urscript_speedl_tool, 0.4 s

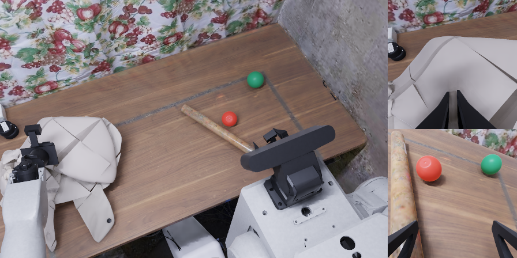R 271 1231 693, -36 38 85, 83 -28 48, 89. L -488 1087 583, -11 61 79, 99 0 13, 9. Camera 1308, 0 86 51, 100 0 0

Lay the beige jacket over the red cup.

speedl(in_tool([0.000, 0.000, 0.000, 0.00, 0.00, 0.00]), a=5) # right
rq_move(2) # right
speedl(in_tool([-0.021, 0.003, 0.017, 0.00, 0.00, 0.01]), a=5) # left
rq_move(255) # left
